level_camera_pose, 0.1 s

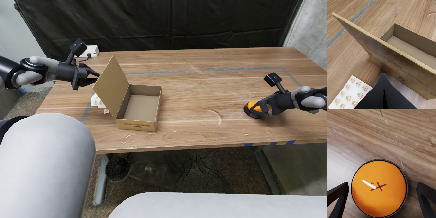R 394 469 466, -32 77 56, 86 -1 50, 89. L -228 343 481, 73 53 44, 51 0 -86, 0. Base. Camera 507, 0 72 69, 100 0 0
R598617366468577556586499550089 L443586370573553544551500414000 B500500500

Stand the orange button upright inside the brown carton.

R598618366468577555586500550084 L443586370573553544551501414000
